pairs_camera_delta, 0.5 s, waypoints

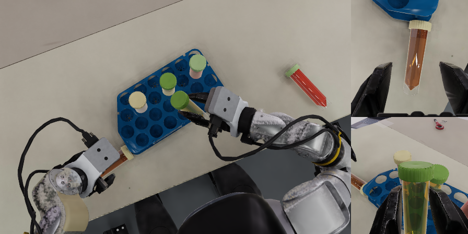R 23 -23 713, -89 -25 39, 34 -93 17, 28. L -152 100 762, 24 -12 96, 67 74 -7, 54. Camera 847, 0 -16 -99

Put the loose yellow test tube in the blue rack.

R: position x=+1 y=+3 z=-15 rotation rx=+5.5 ry=-10.8 rz=+8.6 grip=-13 | L: position x=+5 y=-2 z=+8 rotation rx=-4.4 ry=+0.0 rz=+6.1 grip=-1
